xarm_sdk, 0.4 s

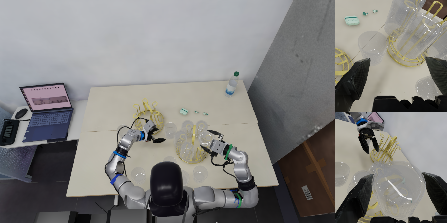R 244 -181 311, 66 69 -29, 71 -47 52, 69. L 357 33 160, 24 -83 -50, -88 -40 24, 81. Camera -129 -6 1128, 55 -1 -83, -6 -100 -3
right.set_servo_cartesian([244.1, -181.1, 311.1, 119.3, -53.4, 111.8])
right.set_gripper_position(720)
left.set_servo_cartesian([356.6, 33.1, 159.5, 154.0, -56.2, -43.4])
left.set_gripper_position(844)

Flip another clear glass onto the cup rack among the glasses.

right.set_servo_cartesian([243.7, -189.9, 306.1, 140.7, -66.5, 85.1])
right.set_gripper_position(574)
left.set_servo_cartesian([378.0, 40.6, 136.0, 172.5, -56.7, -53.4])
left.set_gripper_position(850)
